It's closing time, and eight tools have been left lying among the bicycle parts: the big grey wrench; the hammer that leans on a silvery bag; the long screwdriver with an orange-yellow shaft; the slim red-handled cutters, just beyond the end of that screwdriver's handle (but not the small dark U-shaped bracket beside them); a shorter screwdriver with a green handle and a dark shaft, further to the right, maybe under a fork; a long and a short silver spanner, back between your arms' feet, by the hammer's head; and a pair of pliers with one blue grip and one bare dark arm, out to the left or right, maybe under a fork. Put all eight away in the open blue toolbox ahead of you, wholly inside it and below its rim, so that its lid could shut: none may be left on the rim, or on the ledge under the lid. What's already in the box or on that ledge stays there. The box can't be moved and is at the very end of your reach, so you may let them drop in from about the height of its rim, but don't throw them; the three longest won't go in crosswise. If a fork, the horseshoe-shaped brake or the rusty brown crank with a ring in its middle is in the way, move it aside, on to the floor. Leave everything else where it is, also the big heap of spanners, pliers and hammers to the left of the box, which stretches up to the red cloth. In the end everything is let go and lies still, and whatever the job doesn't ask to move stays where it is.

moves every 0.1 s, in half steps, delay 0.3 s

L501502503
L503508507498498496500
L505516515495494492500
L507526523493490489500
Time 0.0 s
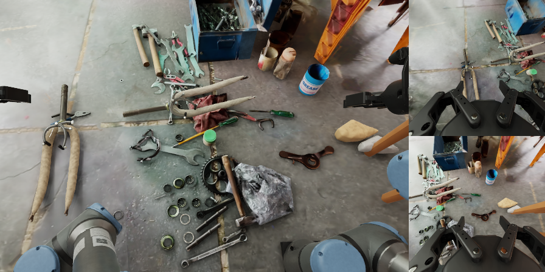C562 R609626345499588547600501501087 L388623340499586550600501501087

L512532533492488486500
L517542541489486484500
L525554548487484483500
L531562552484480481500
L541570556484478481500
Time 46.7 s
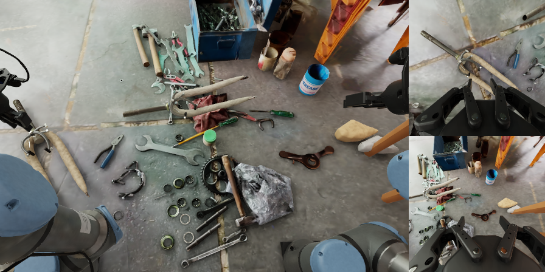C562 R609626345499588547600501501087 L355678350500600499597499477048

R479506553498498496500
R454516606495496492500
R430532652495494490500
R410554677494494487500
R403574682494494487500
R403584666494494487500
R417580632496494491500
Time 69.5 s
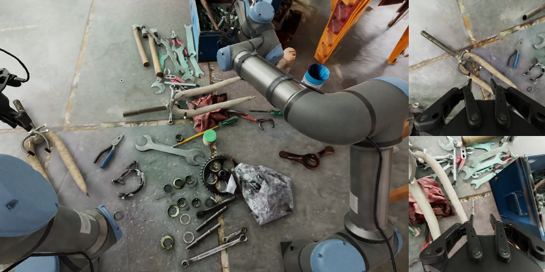C562 R537696446480595523507477597044 L355678350500600499597499477048

R523532355479452499500
R522526368483458501500
R521520386485466502500
R517514407487474502500
R513510433491480504500
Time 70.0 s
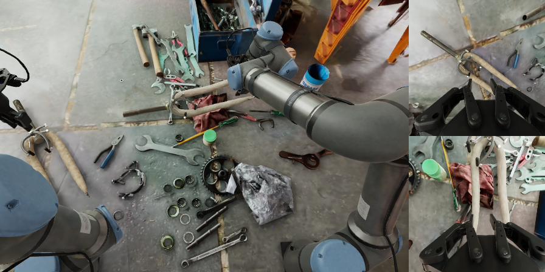C562 R543704411478597498467494594044 L355678350500600499597499477048

R506508459495488504500
R502504482499494502500
R502502497
hold
hold
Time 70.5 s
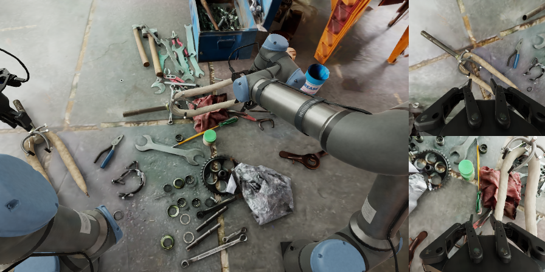C562 R545707397477597488454500589044 L355678350500600499597499477048

hold
R498512499500500500492
R497524498500500500492
R495534497498502499493
R493536496
R493536496
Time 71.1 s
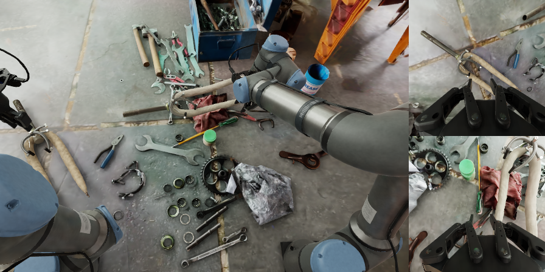C562 R545708397477597489453499589036 L355678350500600499597499477048

R493536496
R493534496
R493532496
R495530497
R497526498
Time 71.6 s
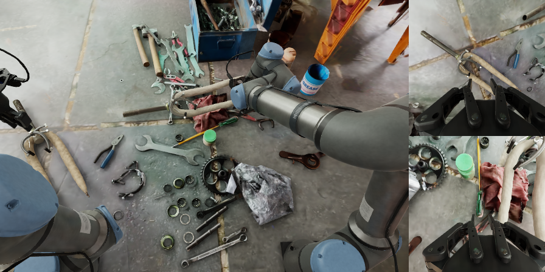C562 R544715396477597488454500589037 L355678350500600499597499477048

R497524498
R495522497
R495522497
R495520497
R497518498
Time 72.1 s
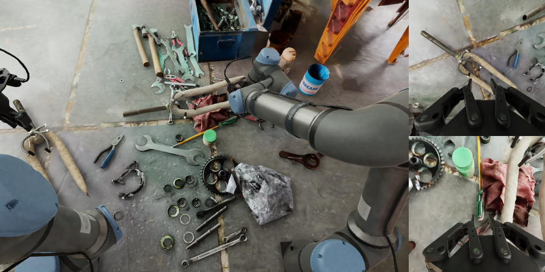C562 R543720396477597488454500589037 L355678350500600499597499477048

R497516498
R498512499
R498512499
R498512499
R497512498
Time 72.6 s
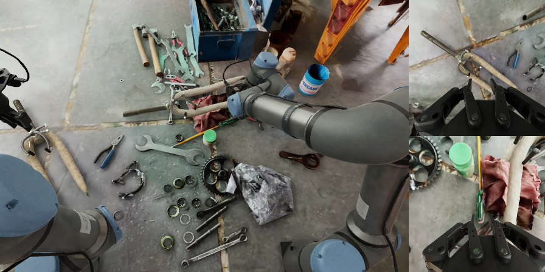C562 R542723395477597488454500589037 L355678350500600499597499477048

R497512498
R498510496
R499510497
R499508497
R498508499
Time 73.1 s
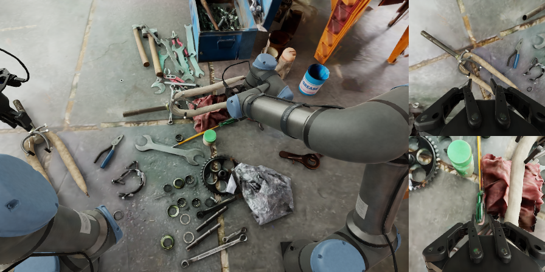C562 R541725395477597488454500589037 L355678350500600499597499477048

R498510499
R498510499
R498510499
R498508499
R498508499
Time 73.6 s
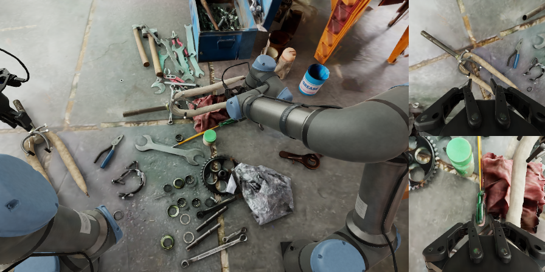C562 R541726395477597488454500589037 L355678350500600499597499477048

R498508499
R498510499
R499510497
R499506497
R501504498
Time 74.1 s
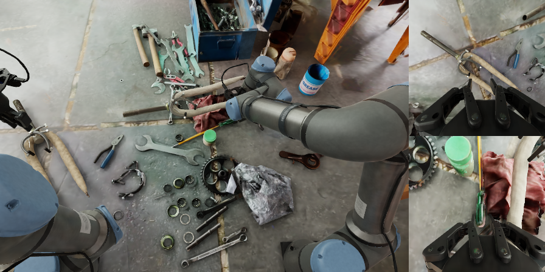C562 R541727395477597488454500589037 L355678350500600499597499477048

hold
hold
R500502500500500500463
R500502500500500500463
R500502500500500500464
R500502500500500500474
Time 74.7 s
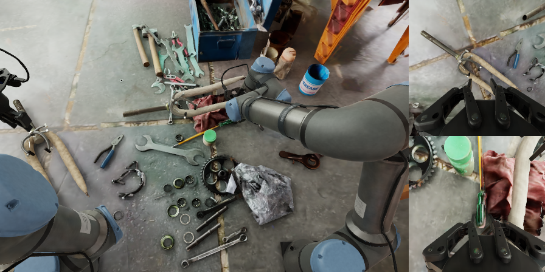C562 R541728394477597488454500589035 L355678350500600499597499477048

R500502500500500500474
R500502500500500500474
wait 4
R502490501
R505478503
R507466504499500502490
R504470505
R502470504500500504490
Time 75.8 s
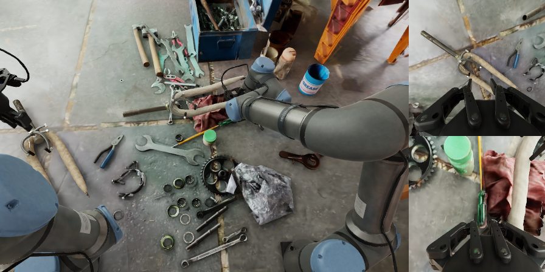C562 R541727394478597488454500589026 L355678350500600499597499477048

R503470502499500506490
R502462504498500508490
R501470503499500506490
R501470503498500508490
R502468501496500510490
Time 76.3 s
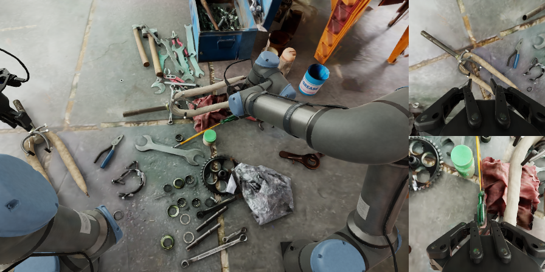C562 R542721395474596487454500589026 L355678350500600499597499477048

R501462503495500511490
R499470502498500508490
R499470502496500510490
R499468502494500510490
R501460503494500513490
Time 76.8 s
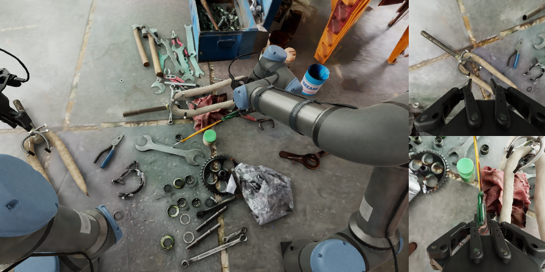C562 R542715395468594484454500589025 L355678350500600499597499477048

R501470503496500510490
R502470501496500510490
R499468502496500510490
R499462502495500511490
R499470502496502510490
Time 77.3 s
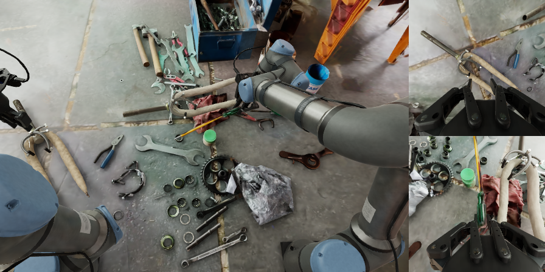C562 R543709395462590480454500589025 L355678350500600499597499477048

R501480503
R501492503
R499494502
R499494502
R499496502
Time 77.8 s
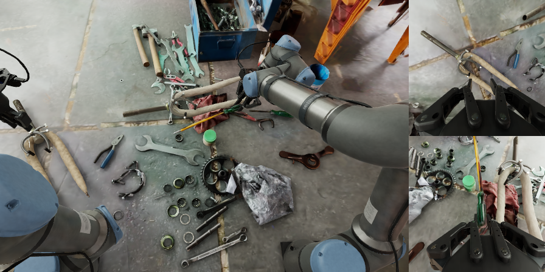C562 R543705395457587478455500589025 L355678350500600499597499477048

R499496502
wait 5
R500498504
R498496518502504497490
R496494537501510494490
R494494560502516489490
R490488581503522488490
R489484599504526486490
R488478615505532484490
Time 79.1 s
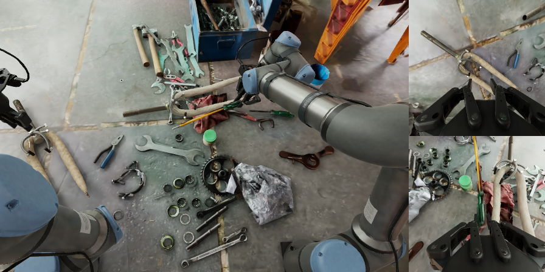C562 R542702402458589482460500591025 L355678350500600499597499477048

R485474627505538484490
R486470637508544484490
R487464644509548485490
R487460647511552486490
R488454650513556489490
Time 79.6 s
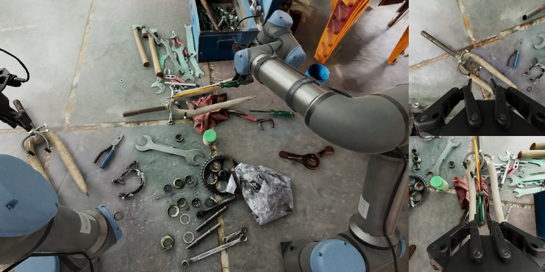C562 R539696428465594496485499599025 L355678350500600499597499477048

R491450649514560492490
R493446646516562496490
R493440641517564499490
R497438632520566503490
R502434623520566505490
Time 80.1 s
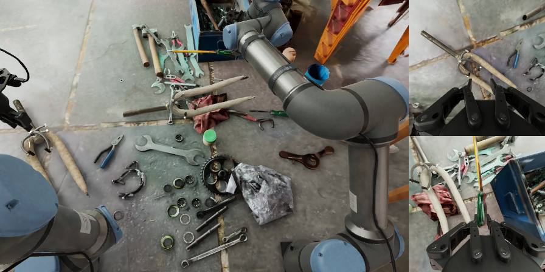C562 R537683462476595520529487595025 L355678350500600499597499477048

R506434609523566509490
R509432597523566512490
R512434584526564516490
R516436573526562518490
R518440558525558520490
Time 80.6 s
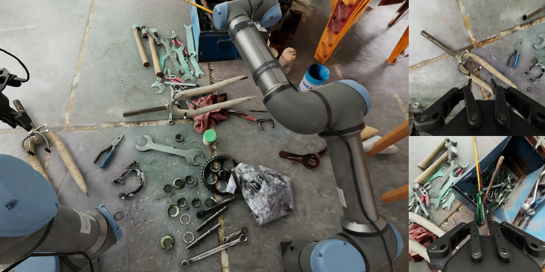C562 R538667489488588545572476565025 L355678350500600499597499477048

R520442548524554522490
R520446536523550524490
R522452525523544524490
R522454518521540522490
R523460509520534521490
